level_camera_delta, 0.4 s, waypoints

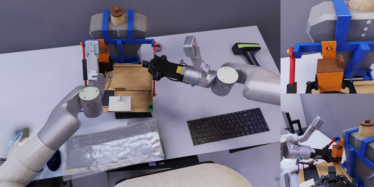R 17 561 346, -94 12 33, 34 7 94, 0. L -149 671 433, 0 44 90, 100 -1 1, 46. Camera 848, 0 92 39, 100 0 0

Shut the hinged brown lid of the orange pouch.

R500500500 L500505506506500501454
